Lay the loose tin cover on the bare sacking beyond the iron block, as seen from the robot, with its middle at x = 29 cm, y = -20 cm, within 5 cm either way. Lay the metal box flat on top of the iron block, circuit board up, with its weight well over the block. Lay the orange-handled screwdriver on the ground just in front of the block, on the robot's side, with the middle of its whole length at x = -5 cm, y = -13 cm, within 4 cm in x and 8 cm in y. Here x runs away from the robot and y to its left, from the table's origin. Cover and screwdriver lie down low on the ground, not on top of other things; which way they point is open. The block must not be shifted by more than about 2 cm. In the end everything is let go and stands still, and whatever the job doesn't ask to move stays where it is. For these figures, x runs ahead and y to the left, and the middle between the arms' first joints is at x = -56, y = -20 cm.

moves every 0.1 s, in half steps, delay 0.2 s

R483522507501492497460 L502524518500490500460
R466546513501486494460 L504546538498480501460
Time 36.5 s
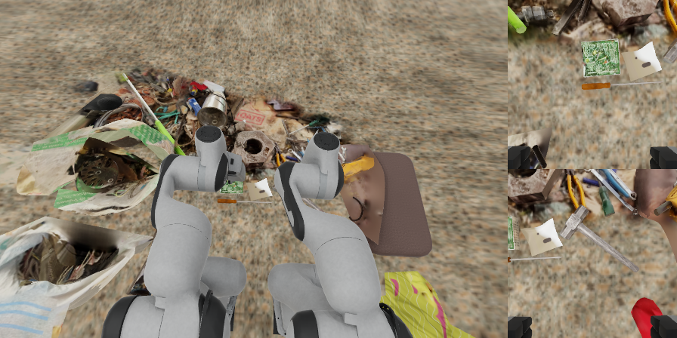C562 R545729357499600503600502493079e538647240 L466731361498600500600502491079e459646246

R447568518501478490467 L505570554498470501471
R452566515499480491489 L505568547495476503493
R450574514496480491506 L505578552492474503507
R452578518498478489500 L507578558494470502500
R447584521499476488500 L508580567495466503500
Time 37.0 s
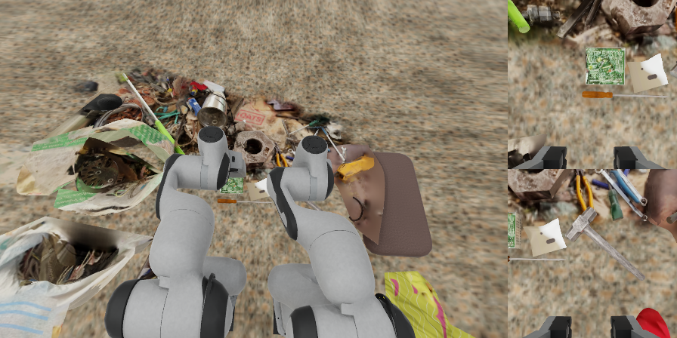C562 R539736360502600505600498502026e538645245 L466739367498600501600502503031e460643255

R457570514498480489500 L505564554496472501500
R454572514498480489500 L506568556494472502500
R452574515498480489500 L507570560496470501500
R445582518499478488500 L507578568497466502500
R456568513498484489500 L505564554497474502500
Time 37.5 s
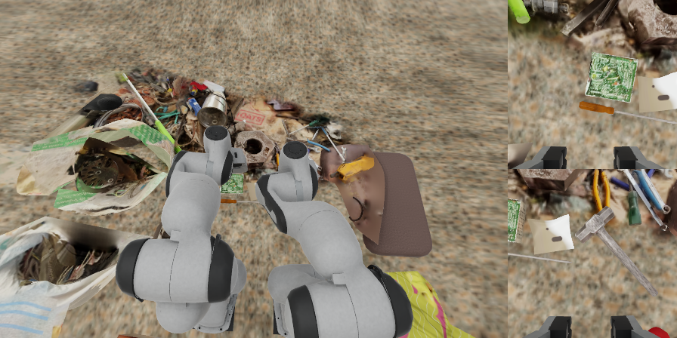C562 R530747363507600506599492515026e538642255 L467750376497600500598503520031e462640273

R451572513498482489500 L504570557495474503500
R449574517499480491500 L505574562495472503500
R442580522501478490500 L504580567496468505500
R452566518497484492500 L502566557496476505500
R448570520497484495500 L500572558496474505500
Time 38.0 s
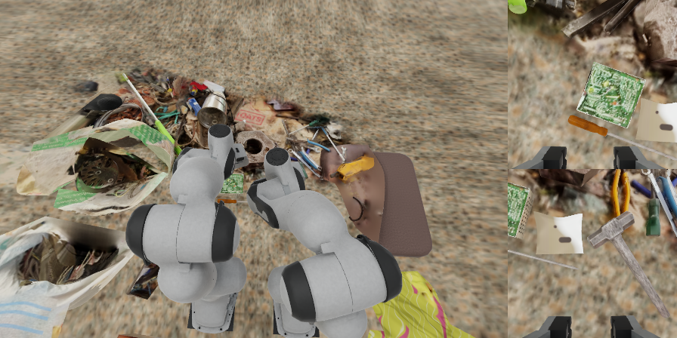C562 R522759366512599509595486527026e536640268 L469761385497600498593504538031e462640290

R446570527498480497500 L499576560496472505500
R439578531501478497500 L500582565499468506500
R453564524499484498500 L498566552498476504500
R451568523499484503500 L491566547498476504500
R447570528499480506500 L481566544498474504500
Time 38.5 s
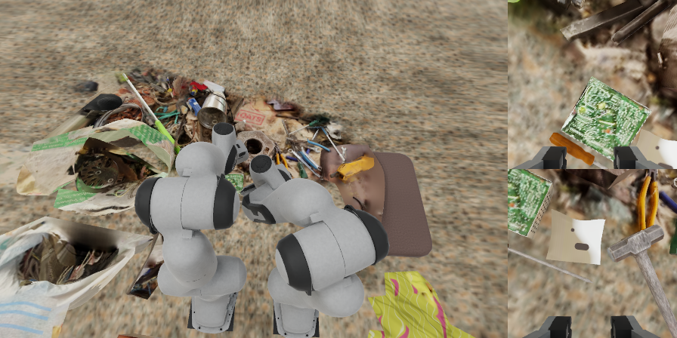C562 R512770369514598512590482539026e534641283 L470772394496600496585506552031e462644307

R439574531500476507500 L472570545499470506500
R432582531499474510500 L467572544499474506500
R427586532498472516500 L464574540499478506500
R428582529498474516500 L468568535498482504500
R446566524497480514500 L476554528499486503500
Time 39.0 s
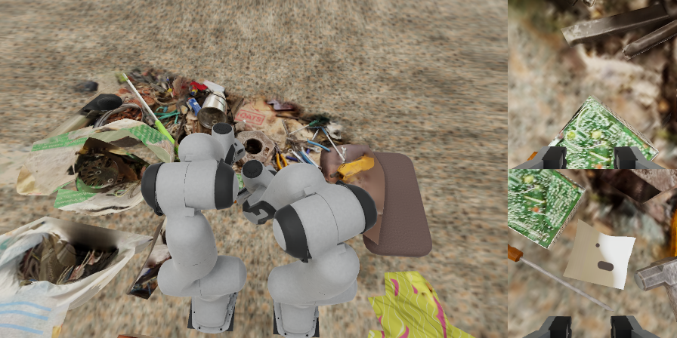C562 R502780373508598516584485553026e534644299 L466783400496600494576507565031e461650319

R454558521498484511500 L481544525499492503500
R459548518499484510500 L483536521501494504500
R461542517500484507500 L483530518
R464538514500486507500 L484528516
R469534511499490506500 L487526513
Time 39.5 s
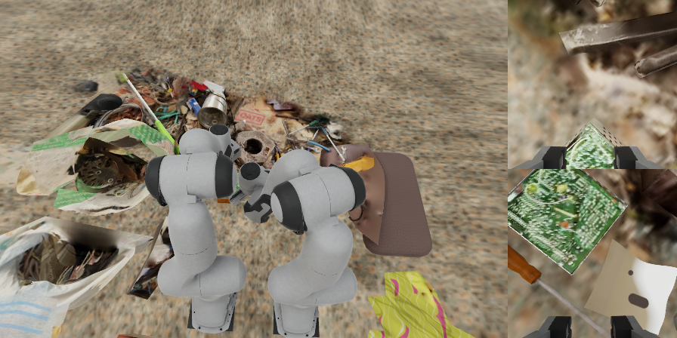C562 R494789376498599515578491563026e533650313 L462790404496600493572508569031e460654326

R473532511501490504500 L489524512
R477530508501490504500 L489524512
R478528507501492504500 L489524512
R478528507501492504500 L488524511
R478526507501492504500 L488522511
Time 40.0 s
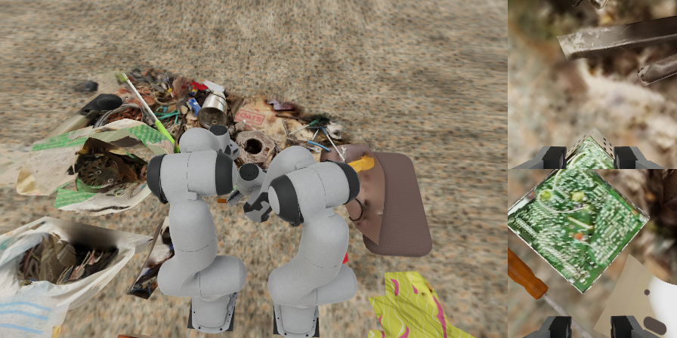C562 R491792377494599516574493567026e532653318 L461792405496600493572508569031e460656328

R482524505 L489520509
R486520504 L491516508
R489516502 L491514508
R492514503 L492514506
R494512502 L492512506
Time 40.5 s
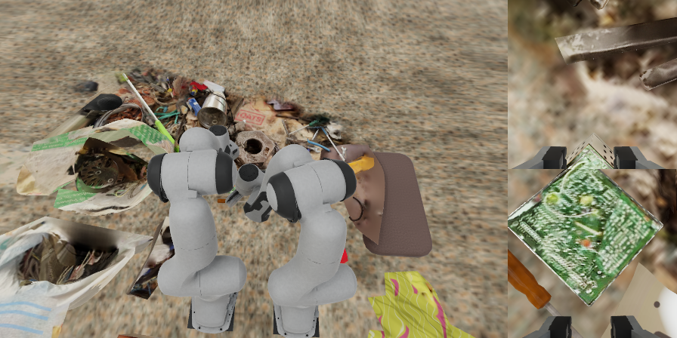C562 R489794378492598516572494569026e532655321 L461793405496600493572508569031e459657330

R493512500 L493512504
R493512500 L496510505
R494510502 L498506504
R497506502
hold
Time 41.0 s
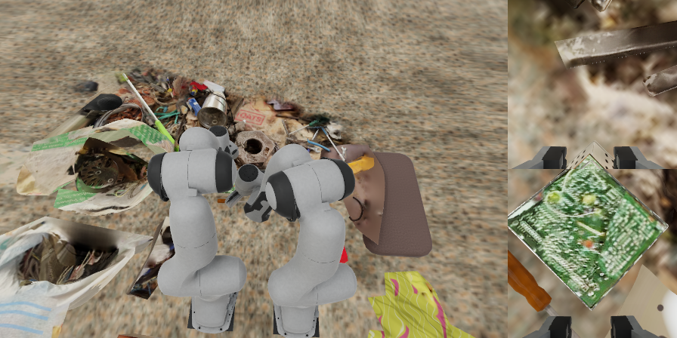C562 R488796378492598516572495569026e531656322 L460795406494600493571509569031e459658331

L502496499
L501496497
R502496499 L501496497
R501496497 L501496497
R501496497 L501496497
R501496497 L501496497
R501496497 L501496497
R501496497 L501496497
R501496497 L501496497
R501508497 L501508494
R499518498 L502518492
R499530498 L503528491
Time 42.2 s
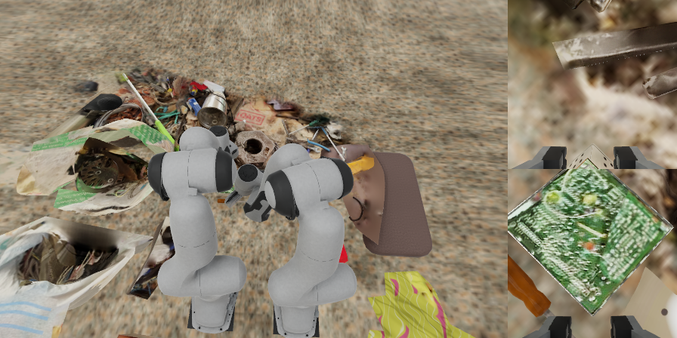C562 R488796379492598516572495569026e530657323 L460795406494600493571509569031e459658331

R494540499 L504538488
R492544503 L504544488
R488546508 L505546489
R485536517 L504536492
R481526522 L506526494
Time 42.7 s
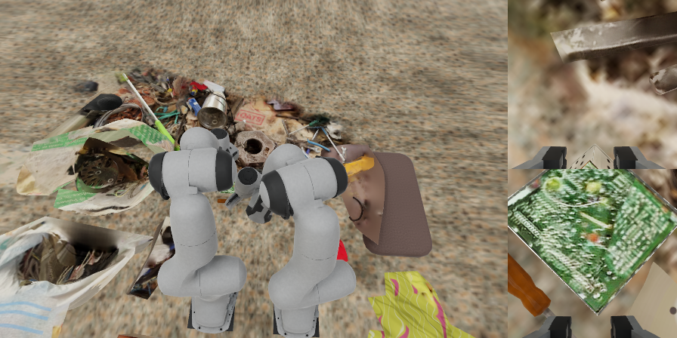C562 R488800377492598516572494569026e527659324 L460799405494600493571509569031e459659333

R482518524 L506516494
R482512524 L507510496
R480510520 L507508496
R480510520 L507508493
R482510519 L507508493
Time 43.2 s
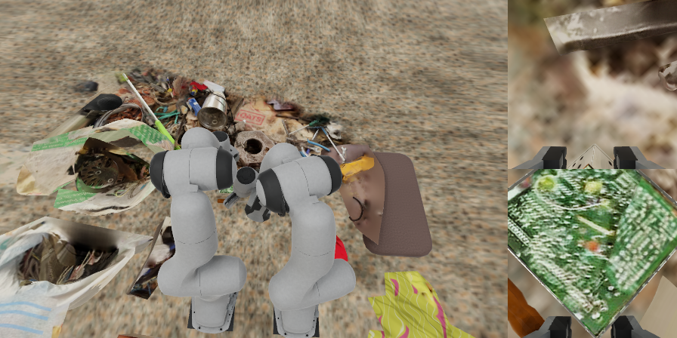C562 R485802380492598517572494569026e526661327 L461801404495600493571509570031e459661334

R484510516 L509508492
R486512514 L511508491
R487512513 L511508491
R487512513 L511508491
R487512513 L511508491
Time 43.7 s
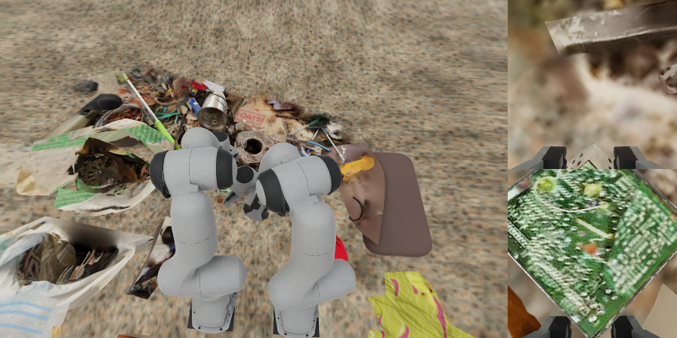C562 R485802381493598517571493570026e526661327 L460801404494600494571509570031e459661334

R486510512 L511508491
R488508511 L511508491
R487506509 L511508491
R487506509 L511508491
R487506509 L511508491
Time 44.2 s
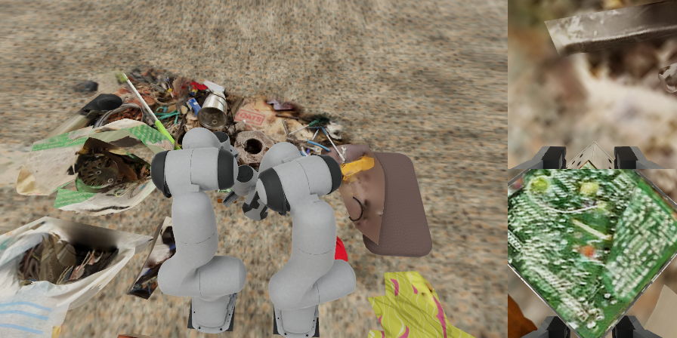C562 R485802381493599516573494568028e526662328 L460801404494600494571508570032e460661334

R487506509 L511508491
R487506509 L511508491
R487504509 L511508491
R487504509 L511508491
R487504509 L511508491
R487504509 L509508492
R487504509 L511508491
R487494509 L511496491
R487484509 L511486491
R489470509 L511474491
R489458509 L513460491
R497440509 L518444491
R504424509506496501500 L524430489
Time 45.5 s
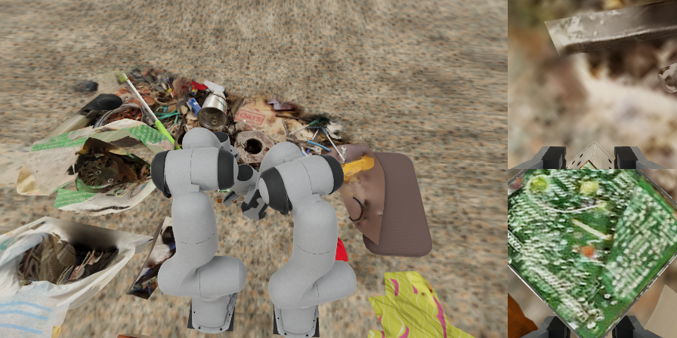C562 R484802381493599514573496568028e529661327 L460801405494600495571508570032e460660333

R513406508507496500500 L532418486
R520396501507496500500 L540410481
R527394501506496498500 L546414482495498496500
R533398502508496497500 L550418481495498496500
R535418517508496497500 L552440495494498494500
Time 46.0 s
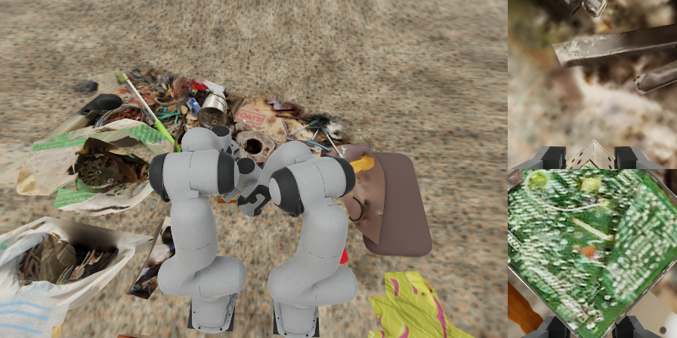C562 R486793383491599512573498568028e534657323 L462790407492600496572508569032e461656328

R532440527508496497500 L549458506494498494500
R526458528509496499500 L543476507491498494500
R520470530509496499500 L538490511491498494500
R515476533507498500500 L532496512491498494500
R510480534507498500500 L530502516491496494500
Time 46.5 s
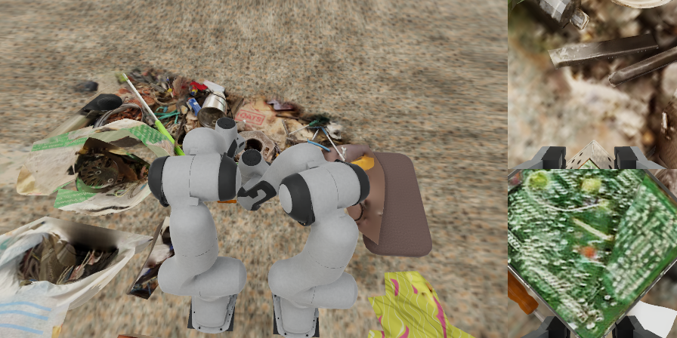C562 R492785386492599513573497569028e539652317 L468782410492600497572508569032e462653324

R509482535506498498500 L527506516491496494500
R509486535 L527508516491496494500
R506488534 L527508516491496494500
R506492534 L525508517493498493500
R505492533 L524506515493498493500
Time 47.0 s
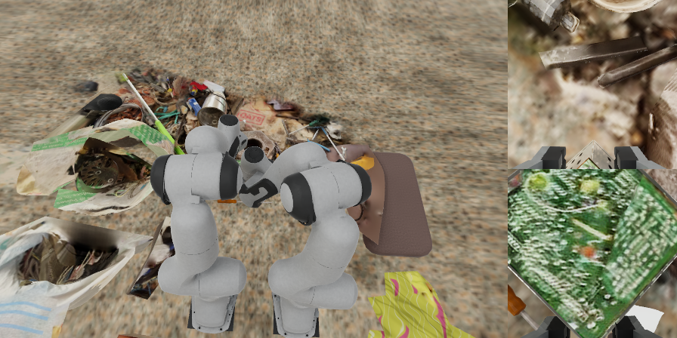C562 R494784390493599514573496569028e540653318 L470782413491600497572508569032e463654326

R502494528 L524504511493498493500
R500492522 L522502504491496494500
R498492518 L520502501491496494500
R497490517 L519500499493496493500
R497490517 L521500498493496493500
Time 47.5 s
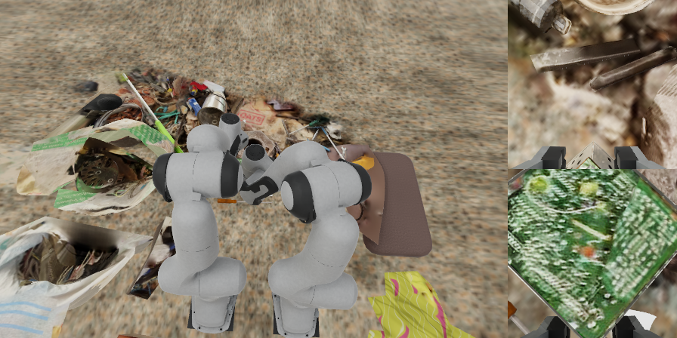C562 R495785392493599514573496569028e540653319 L470783415491600497572509569032e463656328

R498490516 L521500498493496493500
R498490516 L521500498493496493500
R498490516 L521500498493498493500
R498490516 L521500498493498493500
R498490516 L521500498493498493500
R498490516 L521500498493498493500
R498490516 L521500498493498493500
R498490516 L521500498493498493500
R510490544 L532500527493498493500
R522490569 L545500554493498493500
R530492588 L552500571493496493500
R536496601 L558502584491496494500
R536500605 L560506590491498494500
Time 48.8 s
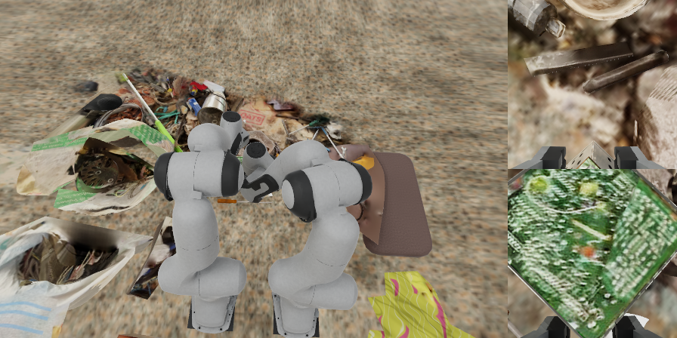C562 R497784397494599514572495569028e541655321 L473782420491600497572508569032e464658331

R533500600 L558508587490498492500
R533500603 L558506587492498491500
R533498603 L556506588492498491500
R530498600 L554502584492496491500
R527500595 L550504579492496491500
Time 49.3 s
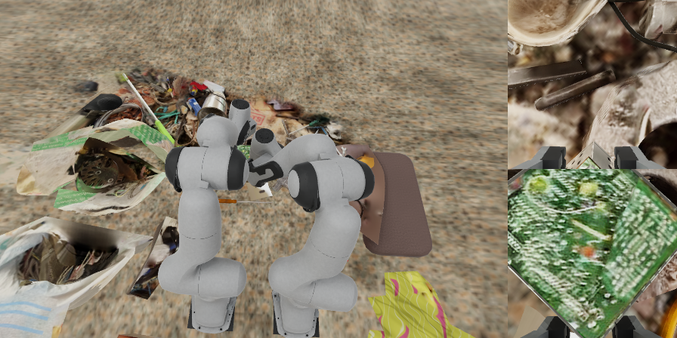C562 R505785413493599514572495569028e546660327 L481783436491600497572508569032e467666339

R523500585 L547506570492498491500
R518502574 L542506559492498491500
R512500557 L535504542491498489500
R507504546 L528508532491498489500
R504506538 L525510524491498489500
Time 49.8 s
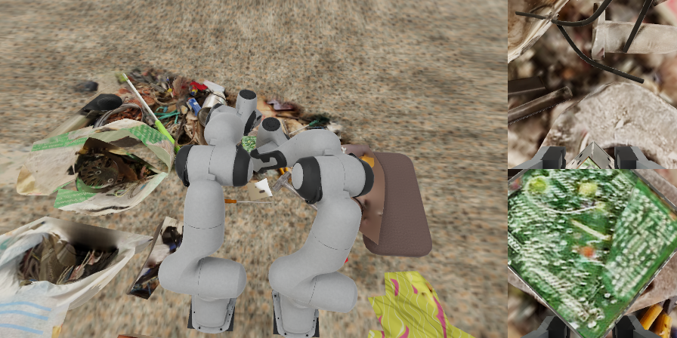C562 R511786425493599514573495569028e549666333 L486785448490599497572509569032e470676346

R502506532 L525510519491498489500
R500502529 L522508514492498491500
R498504523 L520508508492498491500
R496504519 L518508505493498490500
R494506516 L515510504493496490500
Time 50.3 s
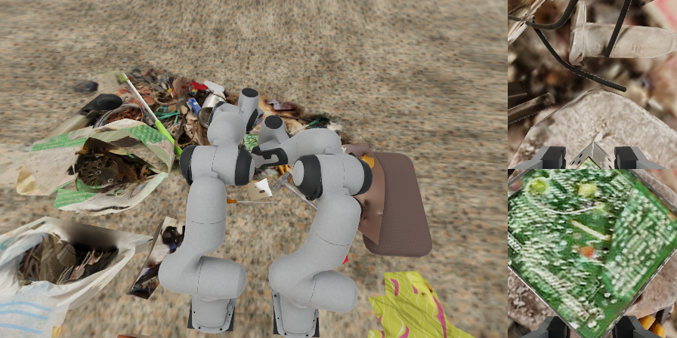C562 R512789429492599514573496568028e550669336 L488788452490599497572509569032e471681349

R494508516504496499500 L514510503493496490500
R493504514506496498500 L514508503493498490500
R493500514506496498500 L511506502493498490500
R492498513506494498500 L511506502493498490500
R490496514506494498500 L511506502493498490500
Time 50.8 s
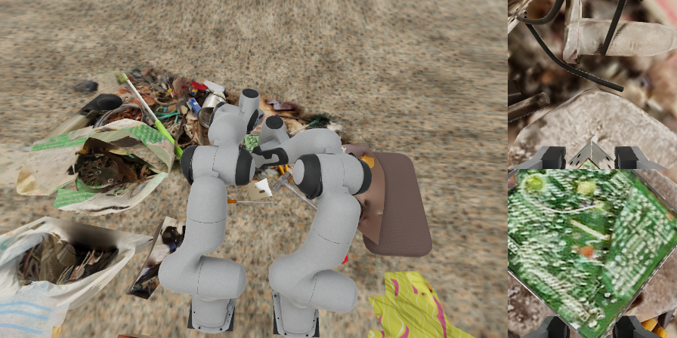C562 R513791429492599513573497568028e551671337 L488789452490599496571509569033e471682350

R490496514506494498500 L511506502493498490500
R492496513506496498500 L511506502493498490500
R490496514506496498500 L511506502493498490500
R490496514506496498500 L511504502494500492500
R489496512506496498500 L511504502494500492500
R489496512506496498500 L511504502494500492500
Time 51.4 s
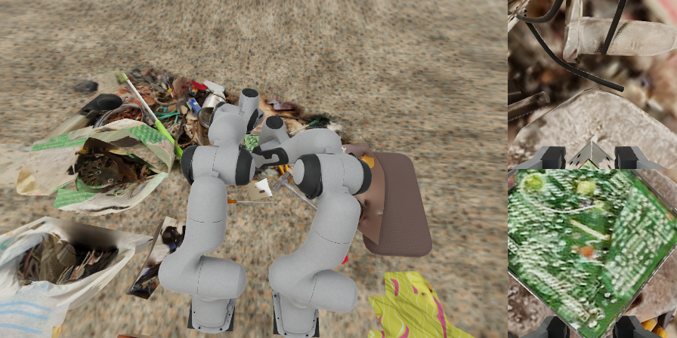C562 R513791429492599513573497568028e551671337 L488789452491599495571510570033e471683350

R489496512506496498500 L511504502494500492500
R489496512506496498500 L511504502497500492500
R488496511506496498500 L510504501497502492500
R489496509504496499500 L510504501497502492500
R489496509504496499500 L510504501497502492500
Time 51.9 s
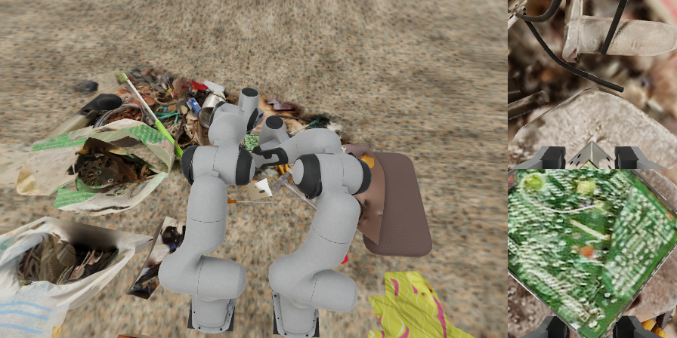C562 R513791430492599513573497568028e551671337 L488789452491599494570510571033e471683351

R498494501504496499500 L503500505497502492500
R506492491504496499500 L497496509497502492500
R515486483504496499500 L490490514497502492500
R524480475504496499500 L482482517498502494500
R527450468 L481450518498504494500
R532420462 L479418516498504494500
R540394452 L479394509499506496500
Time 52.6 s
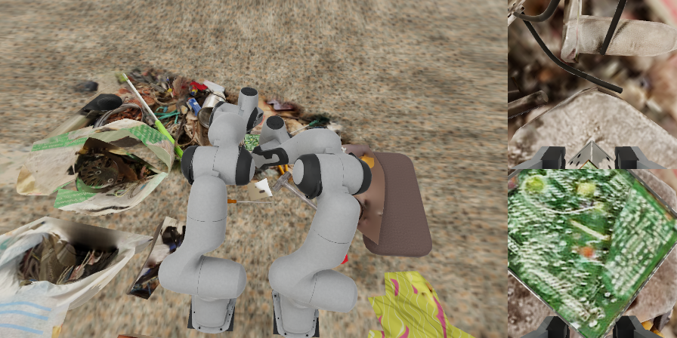C562 R514790431491598515573496569028e551669336 L488789453493600494570510571033e471683350

R549380443497500495500 L479376497501506494500
R571396426489504495500 L481392464503512493526
R588420415486506497500 L483416432503518491526
R586450416486506497500 L481444421503518491514
R591472416486506497500 L483466406505520489500
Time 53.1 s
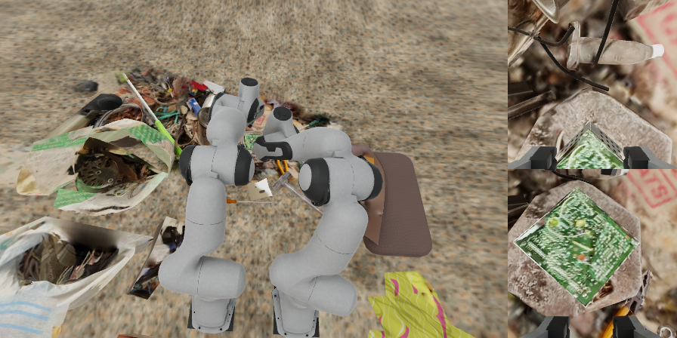C562 R518772429487598516574499567028e554662327 L490775452494600494573508568060e471677347

R588482415484508498500 L483476398505520489500
R589484414483508499500 L483478391507522488500
R572488424484506498500 L480474412506518491500
R572484424486506497500 L480474412509518492500
R571484419484506498500 L482476408509520492500
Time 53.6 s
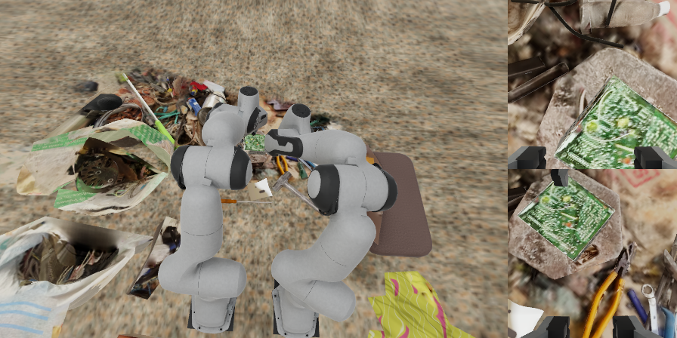C562 R532767423484598511577506563028e557656319 L492775437499600495580504560058e469666338

R578482415483508499500 L486480399509524489500
R563486422486506497500 L483478420509518492500
R564486419488506496500 L481486421509518492500
R562488416486506497500 L481494421509520492500
R566488411484506498500 L486502413511522491500
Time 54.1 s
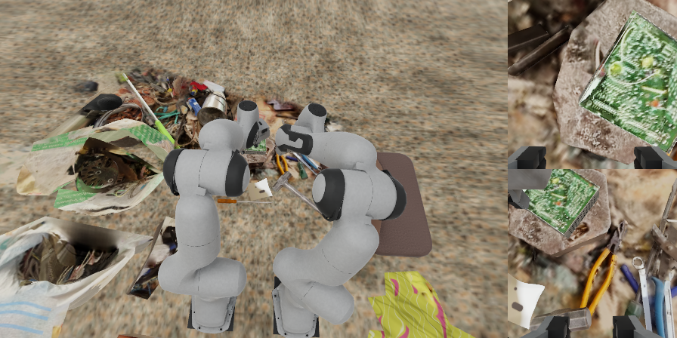C562 R542764418481598506580512559028e559653314 L494777423503600498586499551058e467658331

R568488407484506498500 L487516412511524491500
R567488405484506498500 L487524412511524491500
R563490403484508498500 L487528415511524491500
R546494414488506496500 L483512442509518492500
R543494414488506496500 L481516450508516494500
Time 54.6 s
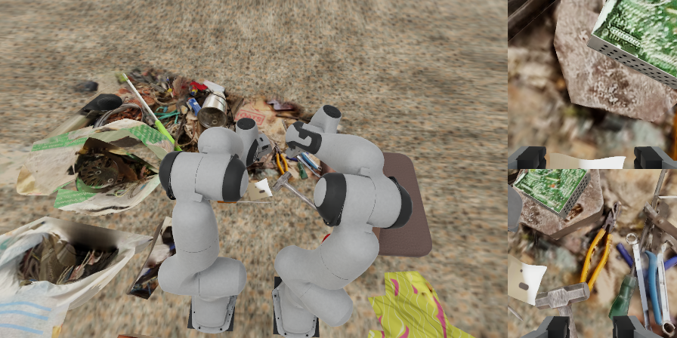C562 R552762410477597501582519554028e558650309 L497785407508600500592492539058e467655327

R541496413488504496500 L481516457508516494500
R541496413486504497500 L483522461508516494500
R540496416488504496500 L485522467508514494500
R539496419488506496500 L484524479507510496500
R536498421488504496500 L484524494508506497500
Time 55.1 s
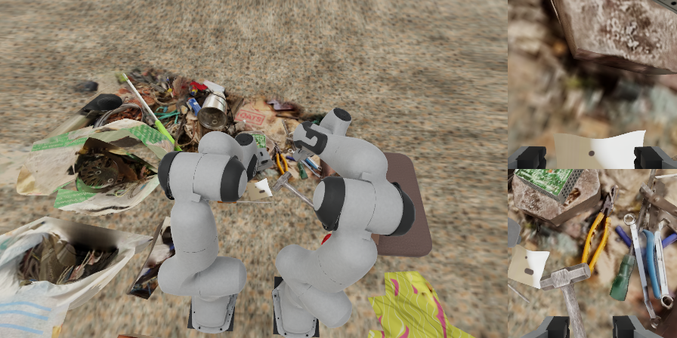C562 R558761404475597498583523551028e557648305 L498792397511599501594489531058e466655327

R533498423489504495500 L484522501508504497500
R531498427491504497500 L484520506506504498500
R528498431491504497500 L484518508506504498500
R527498432491504497500 L482516509506506498500
R527500432492502496500 L483514511506506498500
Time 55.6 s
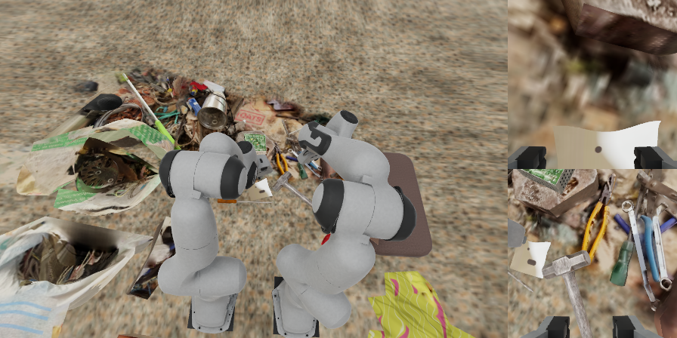C562 R561760400473596496584525549028e556647303 L498797394513599501595488530058e466657329

R525500433492502496500 L481514511504506499500
R522500435492502496500 L482508512504504499500
R518500440492502496500 L481502515507504500500
R516500444492502496500 L481498518507504500500
R514500445492502496500 L481496518507504500500
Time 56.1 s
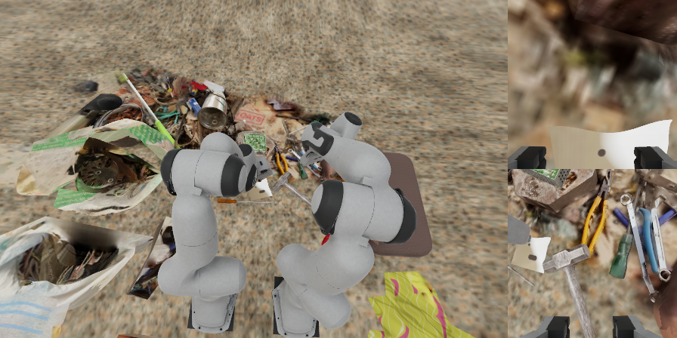C562 R563760398473596495584526548028e556646301 L498800393513599501595487530058e466659332

R514500445494502494500 L479494516506504501500
R512500446494502494500 L479494516506504501500
R511498452494500494500 L483496514504504499500
R507496464497500495500 L489496509
R503494479 L494496506
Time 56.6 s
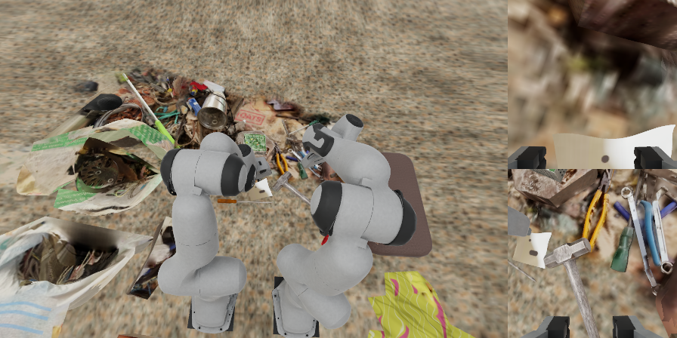C562 R565761393473596493584527547028e554645300 L496800395513599503595487528058e466659332

R500496493 L499496503
L503498501
R499502506 L504498499
R498504508 L504498499
R498504508 L504498499
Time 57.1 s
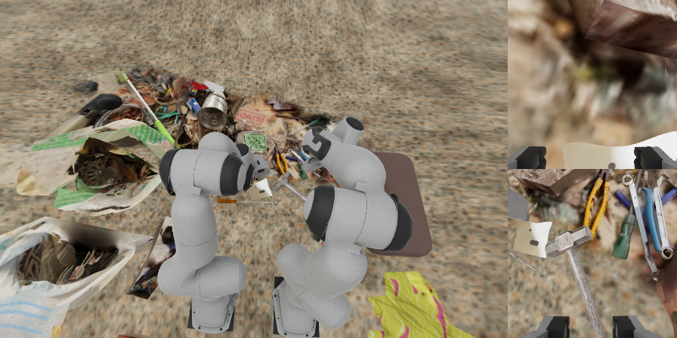C562 R565759390476597493585525546028e551644297 L495800396513599504595486527058e465659332

R498504508
R498504508
R498504508
R498504508
R498504508
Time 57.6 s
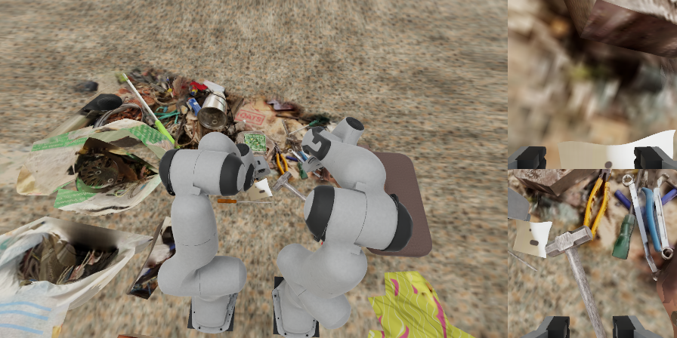C562 R565759390476597493585525546028e551644297 L496800396514599504595486527058e465659332

R498504508 L498508501
R498504508 L495516503
R500502507 L495518503
R500500507 L495520503
R501500504 L498522504
L499522506
L499522506
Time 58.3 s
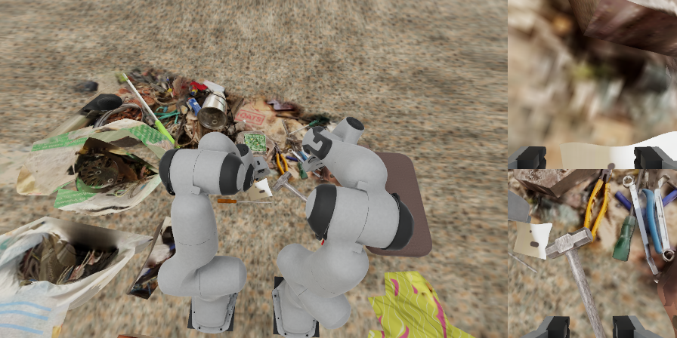C562 R565760391474596493585526546028e552644298 L495801395514599503595486528058e465660333

L497522507
L497524507
L496524505
L496524505
L496520505
